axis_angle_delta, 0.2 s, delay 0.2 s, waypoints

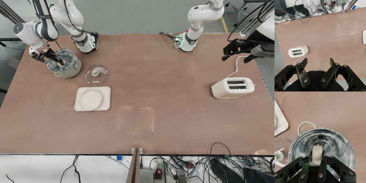R 268 -670 128, 1 3 -100, -38 -93 -3, 33. L 533 448 515, 3 1 -100, -13 -99 -1, 84. Camera 827 29 935, -34 -2 -94, 0 100 -2

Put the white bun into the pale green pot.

right position: -0.3 -1.2 -4.9; rotation: -0.66 0.13 -0.74 2.6; gripper: 3.4
left position: 0.0 0.0 0.0
